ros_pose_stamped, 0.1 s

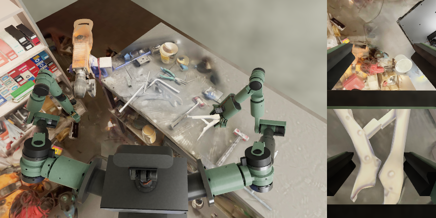R 349 -335 61, -7 33 -94, 98 22 0, 65. L 339 454 50, -9 -2 -100, -63 -77 7, 75. Camera -161 -46 1072, 49 0 -87, 3 -100 2
right_pose: {position: {x: 0.3491, y: -0.3354, z: 0.0607}, orientation: {x: -0.617, y: -0.768, z: -0.107, w: 0.134}}
right_gripper: {position: 0.0651}
left_pose: {position: {x: 0.3394, y: 0.4542, z: 0.0497}, orientation: {x: 0.941, y: -0.336, z: -0.038, w: 0.026}}
left_gripper: {position: 0.0754}

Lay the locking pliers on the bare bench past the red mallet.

right_pose: {position: {x: 0.3424, y: -0.3490, z: 0.0359}, orientation: {x: -0.614, y: -0.771, z: -0.105, w: 0.131}}
right_gripper: {position: 0.0481}
